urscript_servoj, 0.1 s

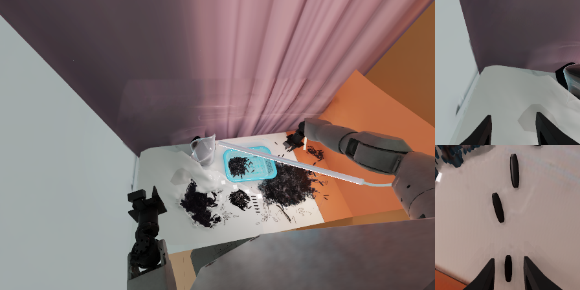R joints -31 -53 62 35 10 35 56, 440 -625 19, -12 24 -96, 99 14 -8, 26. L joints -34 4 -3 -131 2 29 0, 421 192 330, 92 -8 -38, -8 -100 0, 39. Torso joints -126. Base. Head -26 58. Camera 179 27 914, 47 -22 -85, -42 -91 1
servoj([-0.5377, -0.9164, 1.0790, 0.6094, 0.1788, 0.6024, 0.9859]) # right
rq_move(183) # right
servoj([-0.5910, 0.0765, -0.0523, -2.2856, 0.0349, 0.5059, -0.0065]) # left
rq_move(146) # left
set_torso([-0.126])
set_base([0.000, 0.000, 0.0000])
set_head([-0.4544, 1.0064])

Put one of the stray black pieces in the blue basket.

servoj([-0.5419, -0.9029, 1.0825, 0.5821, 0.1861, 0.6119, 0.9801]) # right
rq_move(142) # left
set_base([0.000, 0.000, 0.0001])
